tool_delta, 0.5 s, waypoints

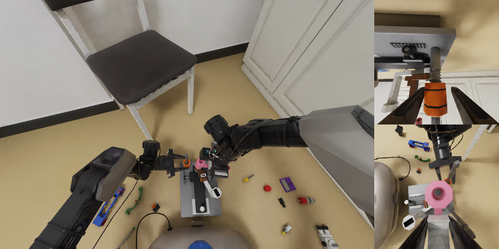R 88 531 137, -21 98 -3, 7 5 100, 30. L -8 663 181, 92 38 13, -13 -1 99, 44. Camera 823, 0 86 51, 100 0 0

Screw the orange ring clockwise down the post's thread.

R500501500500500500484 L498495501466500487499
